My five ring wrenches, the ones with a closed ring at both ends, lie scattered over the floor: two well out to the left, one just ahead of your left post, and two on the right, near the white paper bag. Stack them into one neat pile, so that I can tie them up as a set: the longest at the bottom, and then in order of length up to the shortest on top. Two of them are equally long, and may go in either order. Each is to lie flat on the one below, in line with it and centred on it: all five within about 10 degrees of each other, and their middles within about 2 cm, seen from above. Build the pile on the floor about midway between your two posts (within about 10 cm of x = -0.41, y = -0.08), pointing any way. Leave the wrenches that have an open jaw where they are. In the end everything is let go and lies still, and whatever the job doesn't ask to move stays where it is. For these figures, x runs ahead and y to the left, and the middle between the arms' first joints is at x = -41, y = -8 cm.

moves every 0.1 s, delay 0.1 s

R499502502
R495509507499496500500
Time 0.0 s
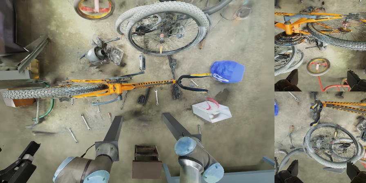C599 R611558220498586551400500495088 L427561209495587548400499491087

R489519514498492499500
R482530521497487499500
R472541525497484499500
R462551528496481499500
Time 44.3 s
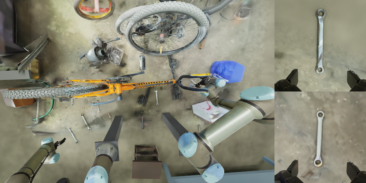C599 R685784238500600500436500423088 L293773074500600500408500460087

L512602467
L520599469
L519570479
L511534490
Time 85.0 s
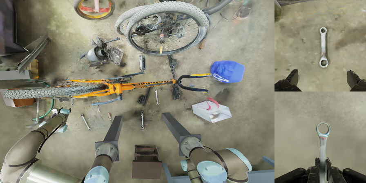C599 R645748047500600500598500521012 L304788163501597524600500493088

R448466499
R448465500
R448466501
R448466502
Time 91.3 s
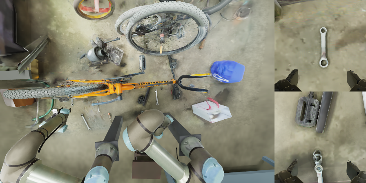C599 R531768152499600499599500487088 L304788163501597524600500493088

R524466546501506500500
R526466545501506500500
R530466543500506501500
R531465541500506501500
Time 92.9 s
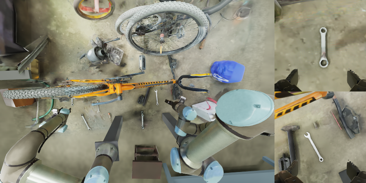C599 R588719194499600500591501459088 L304788163501597524600500493088

hold
hold
hold
L500513511
L502542536500499500500
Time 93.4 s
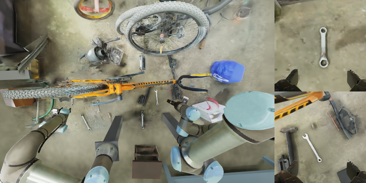C599 R588719193499600500591501458088 L304788163501597524600500493088

L507568556
L511564552
L508534526
L504510507
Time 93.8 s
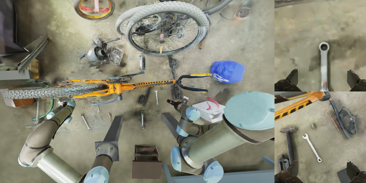C599 R588719193499600500591501458088 L306807179501597524600500494088

hold
hold
hold
L500500499500499500460
L500500499500499500460
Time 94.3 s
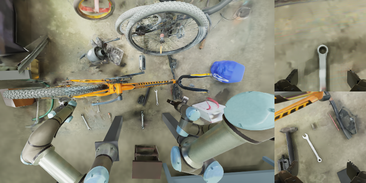C599 R588719194499600500591501458088 L307809180501597524600500494086

L500500500500499500460
L500500500500500500460
L500500500500500500460
L500500500500500500460
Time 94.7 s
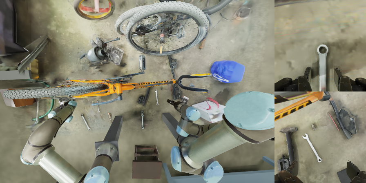C599 R588719194499600500591501458088 L307809180501597524600500495029

L500500500500500500471
L500500500500500500486
L500500500500500500488
L500500500500500500488
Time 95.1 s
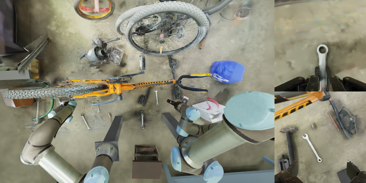C599 R588719194499600500591501458088 L307809180501597524600500495013

L500500500500500500488
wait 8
L500495500
L500491500
L499481501
L497474501
L505467483
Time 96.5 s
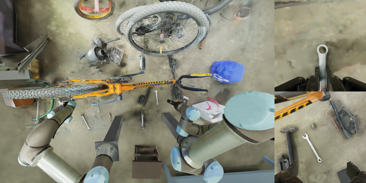C599 R588719194499600500591501458088 L307804180501597524600500495013

L511465465500502500490
L517464451
L517463452500503500490
L518463453
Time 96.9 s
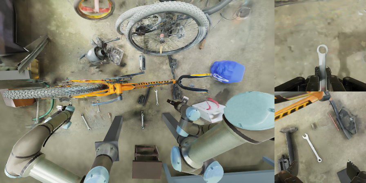C599 R588719194499600500591501458088 L313791165502597524600499493013

L518464453501503501490
L519464453
L519464452501503500490
L520464452500503500490
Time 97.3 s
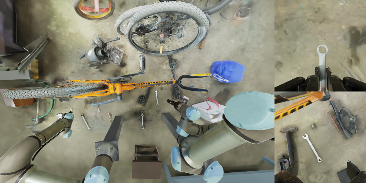C599 R588719194499600500591501458088 L320779147503597524599500490013

L519464452500503500490
L519464453500503501490
L518464452500503501490
L511477470
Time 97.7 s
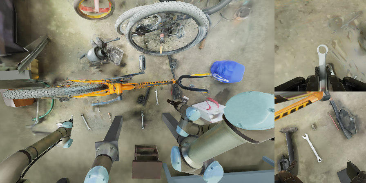C599 R588719194499600500591501458088 L328766130504597524599500485013

L504489487
L498499501
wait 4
L500500496
L504502483
L510505463499500501490
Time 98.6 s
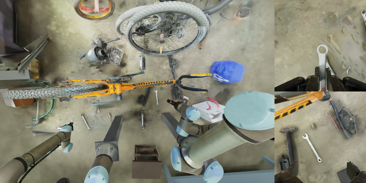C599 R588719194499600500591501458088 L329764125503597524599500485013

L520510444498499502490
L530513428498499502490
L541515417498499502490
L553516409497500502490
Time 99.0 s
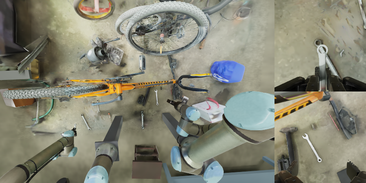C599 R588719194499600500591501458088 L337767101500598522599503486013

L567516406497499502490
L580516408497499502490
L593514414497499501490
L604513424496500501490
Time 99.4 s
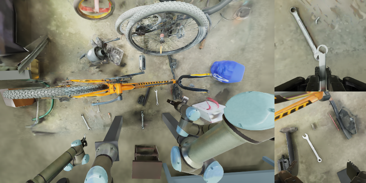C599 R588719194499600500591501458088 L364773068497598518599506486013

L611511437496500500490
L616510452497500500490
L618507467498499499490
L617504482498499499490
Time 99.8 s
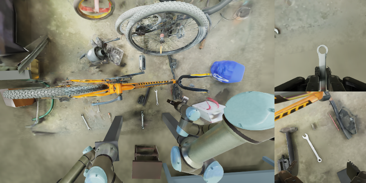C599 R588719194499600500591501458088 L404776047496599514599506486013

L611502496
L602501509
L592499519
L581498526500500499490
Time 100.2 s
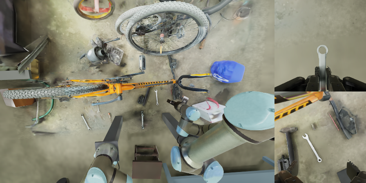C599 R588719194499600500591501458088 L442776048497599512599505487013

L569497529
L556497529
L544497526
L531498522
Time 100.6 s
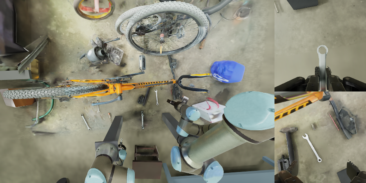C599 R588719194499600500591501458088 L464775057497599512599504487013

L519499514
L508499508
L503500503
L501500503
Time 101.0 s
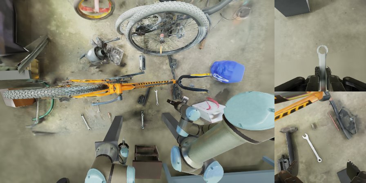C599 R588719194499600500591501458088 L468774060497599512599504487013

L501500502
L501500502
L501500502
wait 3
L504501501
L515503503501499499490
L531505507501497498490
L545507511502496497490
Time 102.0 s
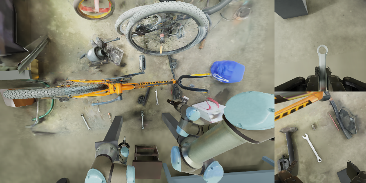C599 R588719194499600500591501458088 L473775062499599514599503488013

L555508517502495497490
L560508525503494497490
L561508533504494498490
L558507539505494499490
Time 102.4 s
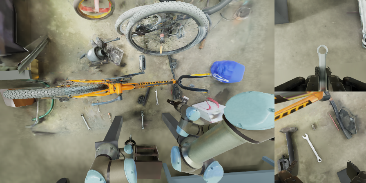C599 R588719194499600500591501458088 L494778072501598518600500495013

L552506541505495500490
L543505540504495500490
L531504533503496500490
L519502521502498500490
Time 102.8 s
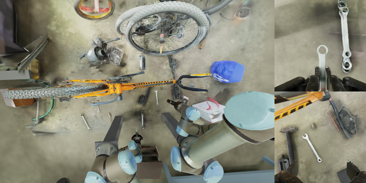C599 R588719194499600500591501458088 L510780087500597524600500502013

L509501508
L503500499
L501500497
L501500497
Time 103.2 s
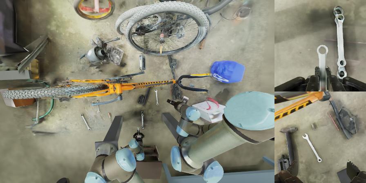C599 R588719194499600500591501458088 L513781089499597525600500502013

L501500498
L501500498
L501500498
L501500498
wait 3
L506505505
L518519521
L532536544
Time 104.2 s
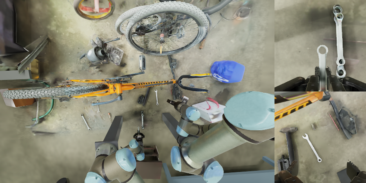C599 R588719194499600500591501458088 L515783090500597524600500502013

L535547563
L530545566
L517533551
L506516526
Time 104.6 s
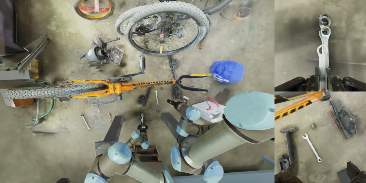C599 R588719194499600500591501458088 L527798111500597524600500502013

L500505508
L498500502
L498500502
L498500502
L499500502
L499500502
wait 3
L499500500500500500540
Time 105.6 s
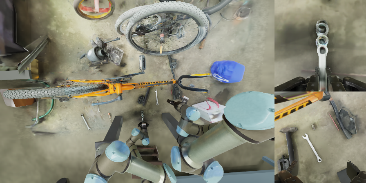C599 R588719194499600500591501458088 L527799113500597524600500502013

L499500500500500500540
L500500500500500500540
L501499499500501500540
L501485499500501500540
